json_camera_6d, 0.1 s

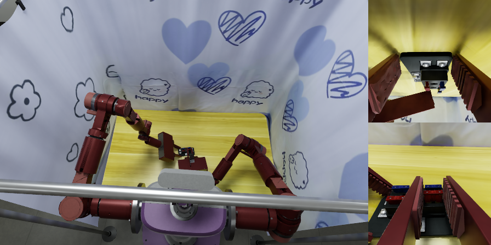R 33 171 1324, -13 -71 69, 99 -10 9, 18. L -34 184 1342, 62 34 70, -10 -86 51, 49. Camera 1270, 2 -50 -86
{"right": {"position": [0.033, 0.171, 1.324], "rotation": [-0.006, -0.700, -0.714, 0.991, -0.100, 0.090], "gripper": 0.018}, "left": {"position": [-0.034, 0.184, 1.342], "rotation": [-0.775, 0.385, 0.500, -0.098, -0.856, 0.507], "gripper": 0.049}}

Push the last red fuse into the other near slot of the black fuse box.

{"right": {"position": [0.033, 0.173, 1.326], "rotation": [-0.009, -0.705, -0.710, 0.990, -0.104, 0.091], "gripper": 0.000}, "left": {"position": [-0.034, 0.184, 1.342], "rotation": [-0.775, 0.385, 0.501, -0.097, -0.856, 0.508], "gripper": 0.008}}
